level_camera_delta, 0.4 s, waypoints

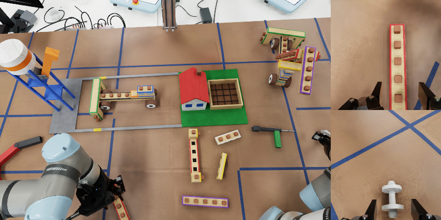R 550 786 222, 34 79 51, 83 0 -56, 47. L -213 765 11, 20 91 -37, -88 1 -47, 52. Camera 828, -5 91 41, 100 5 0

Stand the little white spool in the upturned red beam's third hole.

R510524516500499500501 L500500500
